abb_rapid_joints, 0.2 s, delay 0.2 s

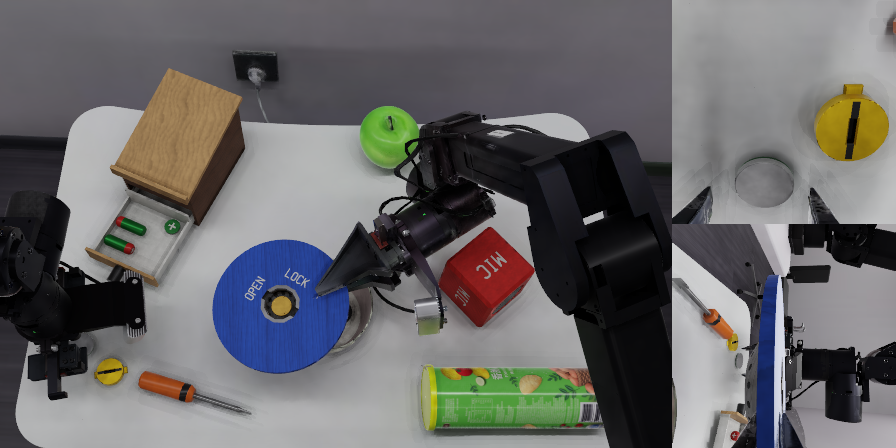R joints 23 145 100 -86 -77 137, 289 -6 126, -51 85 -15, -4 14 99, 8. L joints -3 103 43 -27 0 77, 262 290 20, 0 -2 -100, -98 -18 0, 44. Camera 7 0 865, 43 -2 -90, 0 -100 2
T_ROB_R: MoveAbsJ [22.8,145.4,99.5,-86.0,-77.0,137.5], vmax, fine, tool0;
T_ROB_R: g_MoveTo 8.4;
T_ROB_L: MoveAbsJ [-2.9,103.5,43.3,-26.7,0.3,77.0], vmax, fine, tool0;
T_ROB_L: g_MoveTo 44.3;

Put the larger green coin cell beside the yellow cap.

T_ROB_R: g_MoveTo 0.0;
T_ROB_L: MoveAbsJ [7.9,102.3,40.9,-25.2,18.4,88.4], vmax, fine, tool0;
T_ROB_L: g_MoveTo 45.5;
